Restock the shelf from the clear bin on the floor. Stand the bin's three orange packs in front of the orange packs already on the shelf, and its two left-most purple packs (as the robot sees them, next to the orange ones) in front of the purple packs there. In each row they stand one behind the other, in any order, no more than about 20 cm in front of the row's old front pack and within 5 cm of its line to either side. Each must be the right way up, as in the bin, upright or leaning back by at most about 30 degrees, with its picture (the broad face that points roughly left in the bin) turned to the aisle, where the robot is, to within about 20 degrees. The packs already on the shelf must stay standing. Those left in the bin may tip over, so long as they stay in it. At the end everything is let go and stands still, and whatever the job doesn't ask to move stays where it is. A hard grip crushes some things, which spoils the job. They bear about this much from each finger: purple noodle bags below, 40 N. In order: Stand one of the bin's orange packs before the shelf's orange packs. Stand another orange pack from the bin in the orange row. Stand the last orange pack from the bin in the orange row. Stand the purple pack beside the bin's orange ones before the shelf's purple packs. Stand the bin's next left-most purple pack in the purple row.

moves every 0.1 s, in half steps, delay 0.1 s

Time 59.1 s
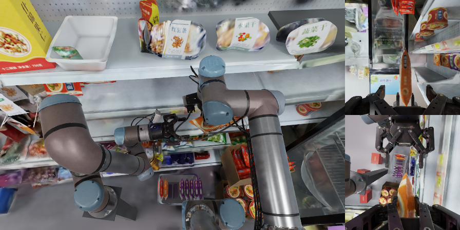C559 R541676346516599503484500599038 L517684342599495514486500599086

R706542539515488431490 L322428484496490516500
R720538546519486424490 L337412487495488518500
R729534551520486420490 L349402489496486520500
R728530553521486418490 L362400491496486520500
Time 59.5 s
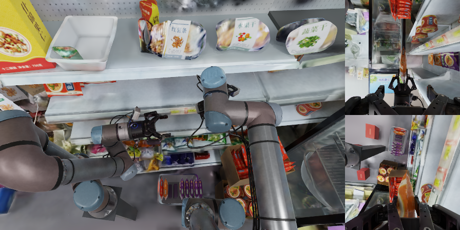C559 R565681352543590511478498598038 L497675341598501519481500598087

R726528554520486420490 L368398492496486520500
R710524550520488425490 L383406494495486518500
R695522544518490428490 L396414494496488516500
R680520541516490436490 L419432495495490513500
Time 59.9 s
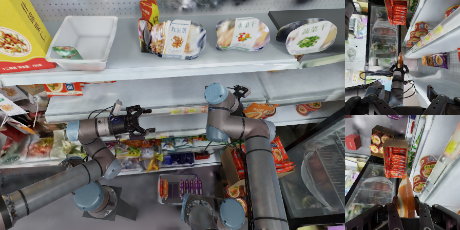C559 R592685360568570522471497596038 L482663340597509524476500597087

R668518538514492440490 L439448494497492510500
R671516549512494448490 L459466496499496506500
R678516562511498454490 L477480497
R683512585507502465490 L488490498
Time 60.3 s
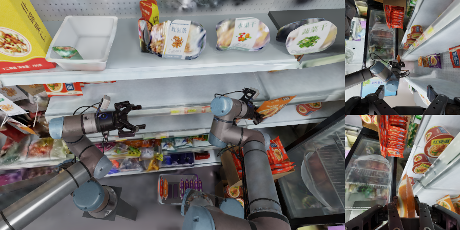C559 R612687366581551529467499594038 L474657340595513527473500596087

R689512604504506475490 L496494500
R688510624504508484490
R687506638503508490490
R680506650501510494490
